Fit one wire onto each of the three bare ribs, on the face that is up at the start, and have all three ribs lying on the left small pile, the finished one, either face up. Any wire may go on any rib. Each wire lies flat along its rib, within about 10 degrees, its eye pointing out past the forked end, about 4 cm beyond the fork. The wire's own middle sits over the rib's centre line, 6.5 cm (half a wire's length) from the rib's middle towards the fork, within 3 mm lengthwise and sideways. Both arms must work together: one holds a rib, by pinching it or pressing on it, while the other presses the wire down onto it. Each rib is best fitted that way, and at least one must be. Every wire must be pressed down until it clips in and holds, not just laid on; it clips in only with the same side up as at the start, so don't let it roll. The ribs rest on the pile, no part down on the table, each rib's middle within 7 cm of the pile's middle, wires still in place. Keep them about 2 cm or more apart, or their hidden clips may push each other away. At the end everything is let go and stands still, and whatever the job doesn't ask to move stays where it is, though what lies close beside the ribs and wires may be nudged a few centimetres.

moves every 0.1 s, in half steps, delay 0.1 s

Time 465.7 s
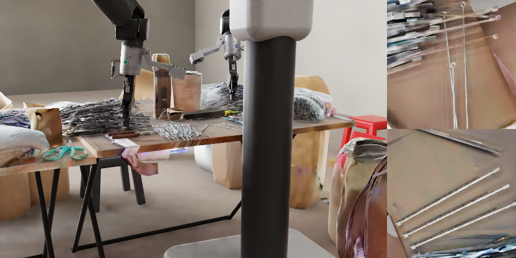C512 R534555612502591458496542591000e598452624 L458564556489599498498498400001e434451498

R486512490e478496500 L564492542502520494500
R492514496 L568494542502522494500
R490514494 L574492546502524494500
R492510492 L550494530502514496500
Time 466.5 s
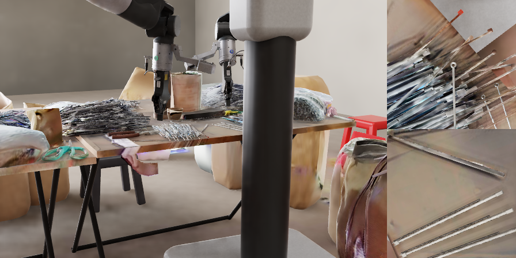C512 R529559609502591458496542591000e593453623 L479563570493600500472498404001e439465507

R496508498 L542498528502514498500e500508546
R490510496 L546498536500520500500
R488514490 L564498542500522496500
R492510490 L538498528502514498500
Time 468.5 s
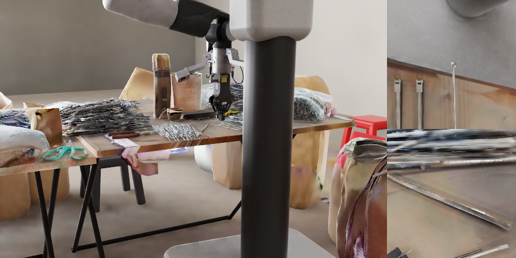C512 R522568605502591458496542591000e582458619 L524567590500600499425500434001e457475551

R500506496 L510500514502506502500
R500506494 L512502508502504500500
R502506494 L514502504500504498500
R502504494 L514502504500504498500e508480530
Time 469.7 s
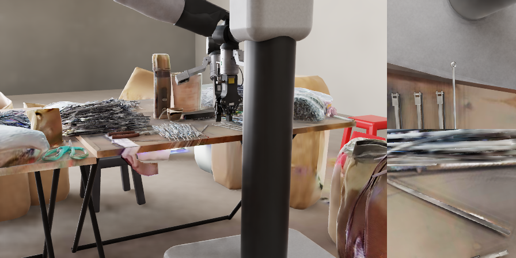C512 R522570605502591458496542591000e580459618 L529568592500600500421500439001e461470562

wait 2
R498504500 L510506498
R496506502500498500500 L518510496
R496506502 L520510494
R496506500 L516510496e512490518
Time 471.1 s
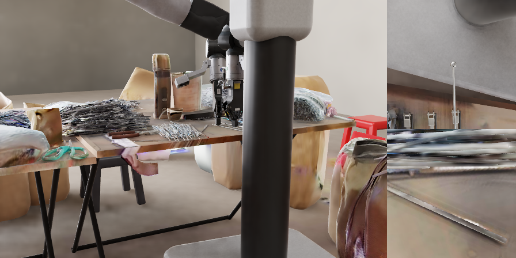C512 R522573605502591458495542591000e579461616 L534572592500600500421500438001e465468567

R500506500
R502506500
R502506500e502512494
R502506500
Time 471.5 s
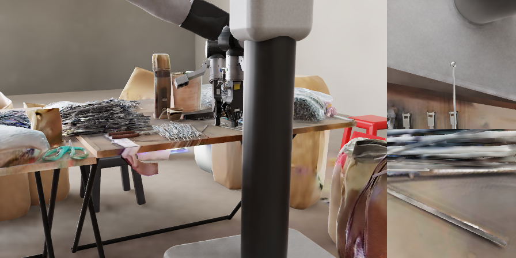C512 R521573605502591458495542590000e578461616 L534572592500600500421500438001e465468567

R500506500
R502506500
R502506500
R502506500
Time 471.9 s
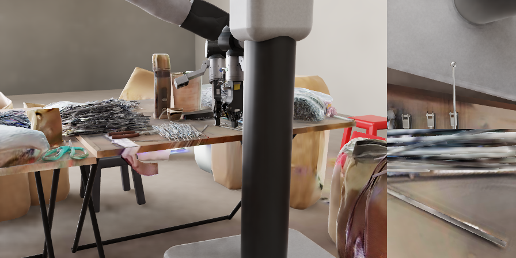C512 R521573605502590457495543590000e579462616 L534572591500600500421500438001e465468567

R502506500
R502506500
R502506500
R502506500
R502506500
R502504500 L500504500
R502504500 L500510500
R502504500 L500508500
R502504500 L502506500
R502504500 L502506500
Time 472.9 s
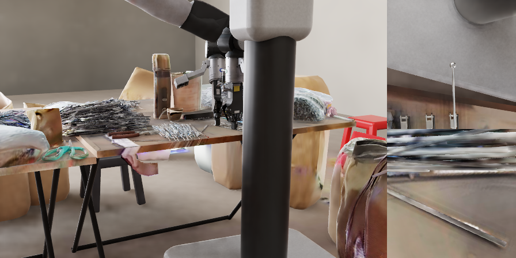C512 R521573605502590457495543590000e579462616 L533574591500600500421500438001e466469567

R502504500 L502506500e502492508
R502504500 L500504500e502492508
R502504500
R502504500
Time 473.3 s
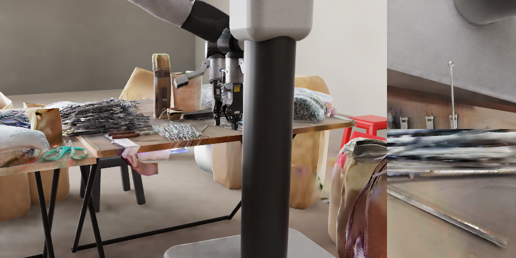C512 R521573605502590457495543590000e579462616 L534574591500600499421500438001e466468568

R502504500
R502504500
R502504500
R502504500
R502504500
R502504500
R502504500
R502504500
R502504500
R502498500
R502490500
R504478506 L500498500
R504470512 L500492500
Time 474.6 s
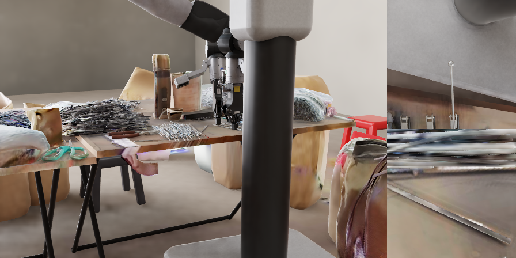C512 R522572605503590458495543590000e580461617 L534574592500600500421500438001e466468568

R508458520 L500478500
R510448522 L502464498
R510444526 L506454500e486468518
R510446524 L506448502e486462520
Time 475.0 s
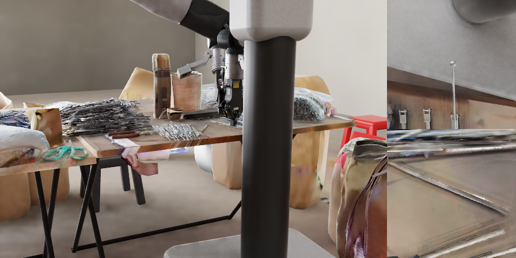C512 R524564607503591458495543590000e584456621 L533570591499600499422499438001e465466569

R504466516 L504466504
R500488508 L504486498
L504496494
L504496494
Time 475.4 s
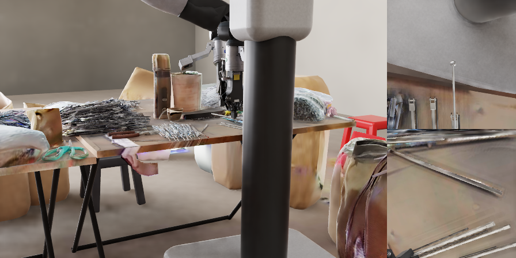C512 R525558610502591458495542591000e587452623 L533565592500600500422500438001e463462571

L504496496
L504496496
L502498498
hold
hold
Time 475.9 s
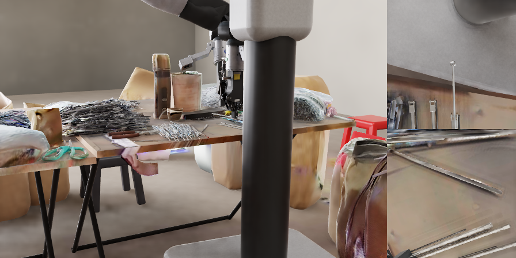C512 R525558610502591458495542591000e587452623 L534565592500600500421500438001e463461570

hold
R502498502 L478498492500506498500
R504500506 L456498486500510498500
R506500508 L436500484500512500500
R508502510 L432498484500516500500
R508502510 L434498484500514502500
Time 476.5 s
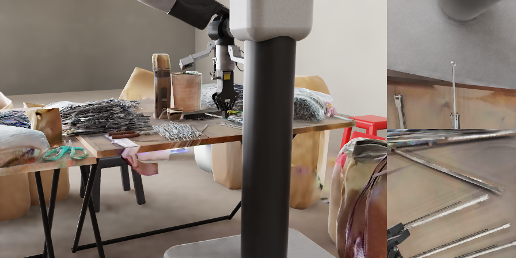C512 R526558610502591458495542590000e588452623 L524564589501600500416501445001e456458568

R508502510 L434498484500514502500
R510502512 L432498482500516500500
R510502514e494488504 L426498482502516500500
R508502510e492488504 L452500488500508500500
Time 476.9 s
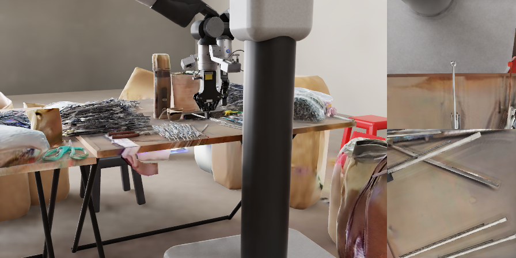C512 R527558611502590457495543590000e588451624 L509564585500600500410501457001e446451562

R508502516 L454500486500508500500
R508502512 L442498484500514498500
R510502512 L426498478500516500500
R508502510 L454498490500508502500
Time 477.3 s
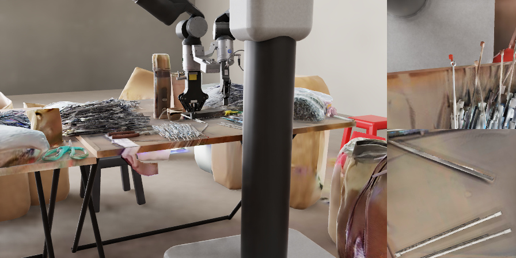C512 R529558613502590457495543590000e588449624 L498564581501600500406501466001e440446556

R508502512 L456500488500506502500
R510502514 L450500486500510500500
R512502516 L446502484500506500500
R512502514 L462510490e484504464
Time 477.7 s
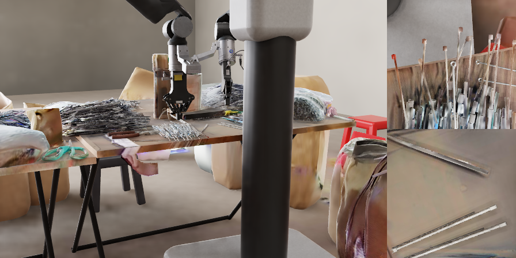C512 R530558615502590457495543590000e589449624 L490564579500600500405500470001e436443552

R512502514 L474518492e490516470
R510502514 L478520494
R508502510 L482514500
R506502508 L488514502
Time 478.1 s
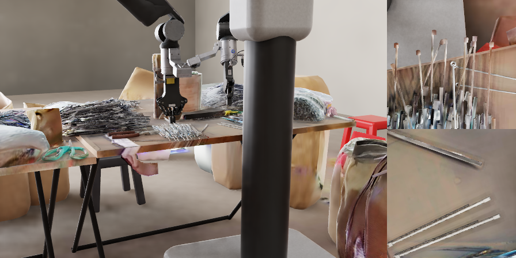C512 R531558616502590457495543590000e590449625 L485566577501600500404501471001e434444547

R506502508 L492518502
R506502508 L494520504
R508502510 L494518504
R508502510 L494516502e502516494
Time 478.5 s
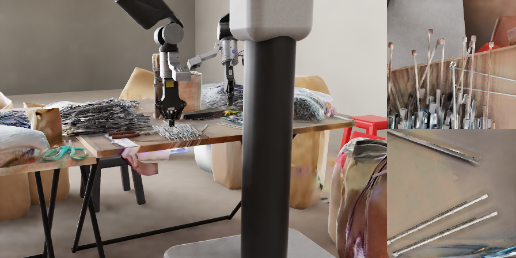C512 R532559617502590457495543590000e590448625 L485569577501600500404501471001e435445547

R506502508 L494514502e502516492
R502502506 L494512502
R502502504 L492506504500500502514
R502502504 L494502506500500502507
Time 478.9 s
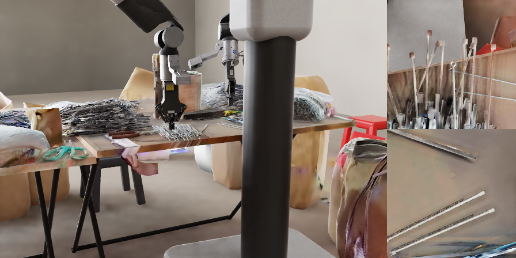C512 R533559618502591458495542590000e590448625 L485571577501600500404501471003e435447547

L494502506
L494502506
L494502506
L496500504
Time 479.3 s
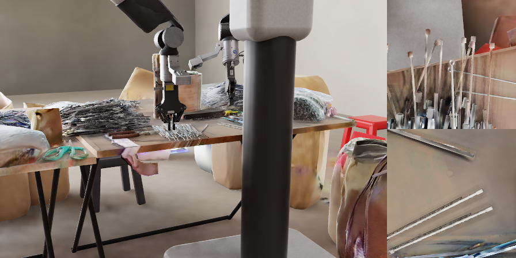C512 R533559618502591458495542591000e590448625 L484571577500600500404500471006e435448547

hold
hold
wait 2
L498484500500492500500
L498468500500486500500
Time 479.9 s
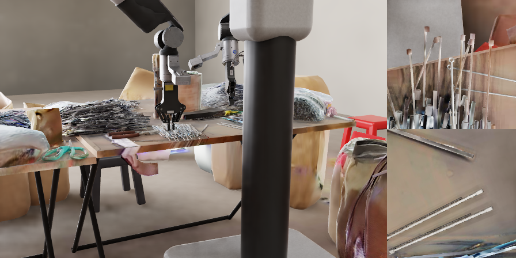C512 R533559618502591458495542591000e590448625 L484571577500600500405500470006e435447546

L502462496500476498500
L500462492500466498500
L490474482502464498500
L484484476502464498500
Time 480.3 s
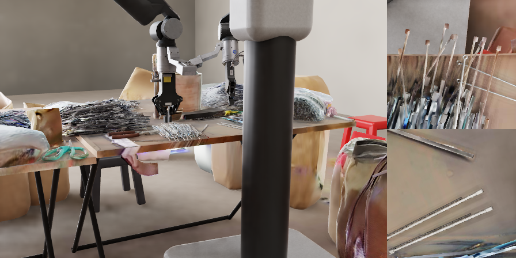C512 R533559618502591458495542591000e590448625 L481564576500600500414500448006e432444540

L482494466498464498500
L484498468500464498500
L482500468500462498500
L484502466500462498500
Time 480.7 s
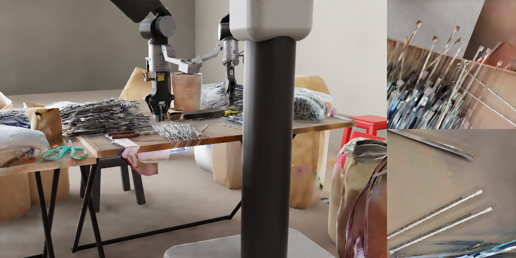C512 R533559618502591458495542591000e590448625 L476564571500600500430500429006e429443532

L482502468500464498500
L484502468498464498500
L482500470500462498500
L482500470500464498500e498498452
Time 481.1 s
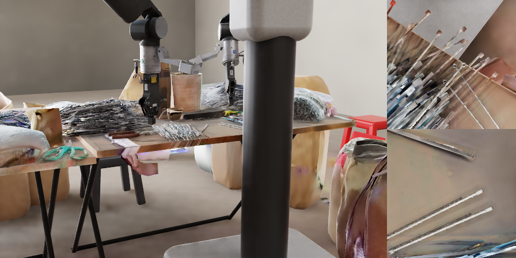C512 R533559618502591458495542591000e590448625 L471564566500600500452500412006e428442524

L482502468500464498500
L484504468500462498500
L494502478500478500500
L494502484500482500500
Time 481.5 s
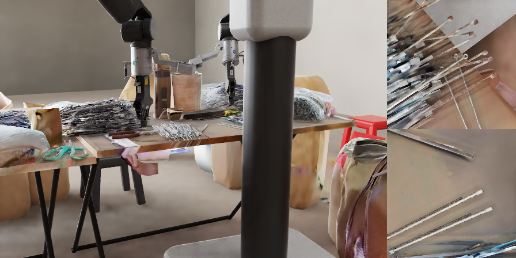C512 R533559618502591458495542591000e590448625 L466565560500600500476500403006e428441517

L496504484500478498500
L490506482500478498500
L494504488500488500500
L490504492500490502500
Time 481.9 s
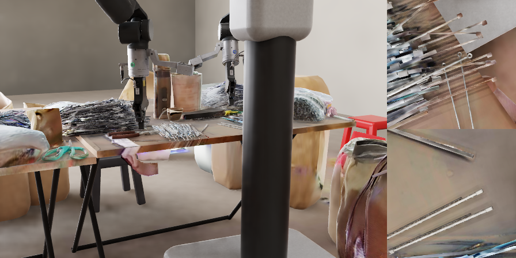C512 R533559618502591458495542591000e590448625 L465566557501600500490500401006e428441514

L492506492500486500500
L490510490500484500500
L488510488500486500500
L488508488500486500500
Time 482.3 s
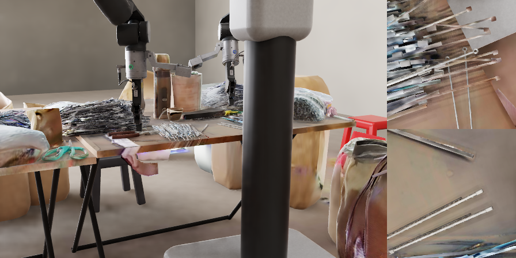C512 R533559618502591458495542591000e590448625 L463568556501600500500500400006e428441513

L492506492498490502500
L496502496
hold
hold
